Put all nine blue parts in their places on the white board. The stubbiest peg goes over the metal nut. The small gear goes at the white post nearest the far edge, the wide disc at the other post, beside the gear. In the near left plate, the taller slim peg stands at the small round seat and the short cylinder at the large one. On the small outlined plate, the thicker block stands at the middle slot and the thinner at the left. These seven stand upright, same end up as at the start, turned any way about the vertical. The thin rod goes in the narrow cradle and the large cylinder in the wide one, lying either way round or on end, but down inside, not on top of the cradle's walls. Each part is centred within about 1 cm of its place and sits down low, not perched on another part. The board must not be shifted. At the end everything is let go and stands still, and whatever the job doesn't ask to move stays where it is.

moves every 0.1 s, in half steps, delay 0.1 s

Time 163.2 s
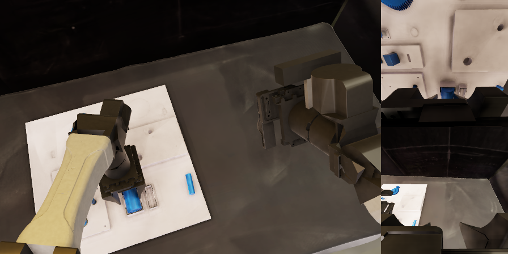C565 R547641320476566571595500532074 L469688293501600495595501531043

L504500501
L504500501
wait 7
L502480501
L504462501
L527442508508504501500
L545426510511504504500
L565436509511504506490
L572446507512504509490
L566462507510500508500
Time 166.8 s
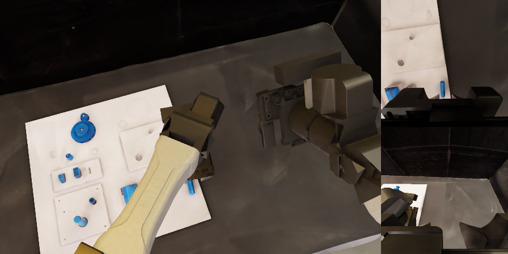C565 R547641320476566571595500532074 L506684303499598518598497518033

L482494498500496506500
L484494496499496504500
L487494495
L491494495
L495494496
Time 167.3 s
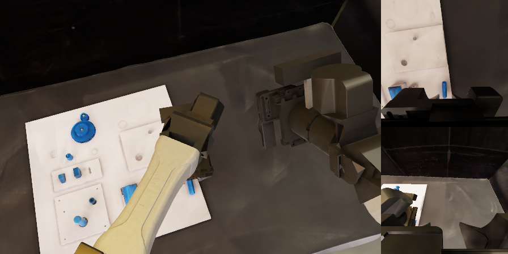C565 R547641320476566571595500532074 L505684303496598518598500519033

L496494499
L498492499
L499492502
L501492503
L503492503
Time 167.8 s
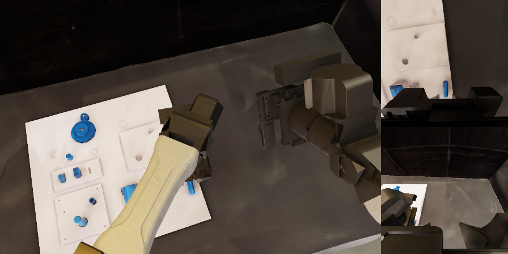C565 R547641320476566571595500532074 L504685302496598517598501519033

L503492503
L503492503
L503492503
L503492503
L503492503
L503494503
L501496503
hold
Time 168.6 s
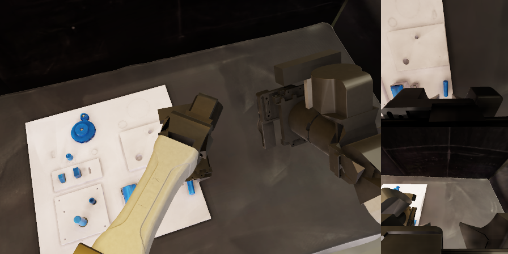C565 R547641320476566571595500532074 L504684303496598517598501519033

L502498501
L502498501
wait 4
L501514503
L501522503
L501530503502500501500
L498530499
